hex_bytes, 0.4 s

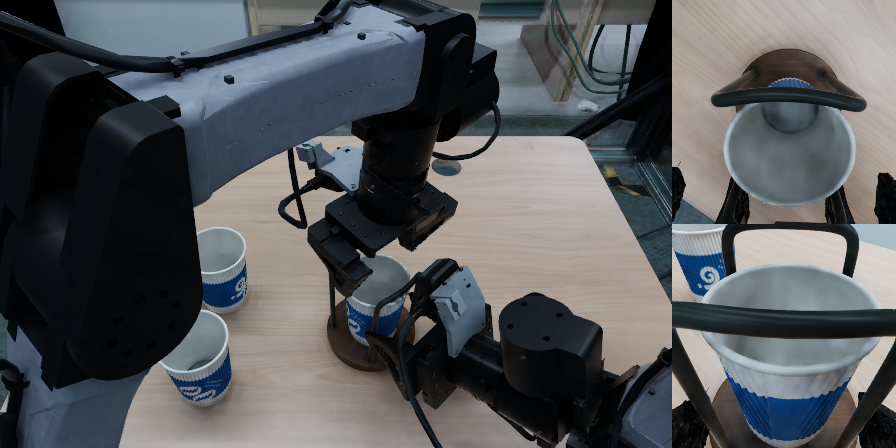R 66 487 334, -66 30 69, 72 -1 70, 71. L 41 416 357, -7 100 4, 75 2 66, 93. Camera 554, 0 71 71, 100 0 0

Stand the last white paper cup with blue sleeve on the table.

8008008008008008006B67F08068917F480C800000
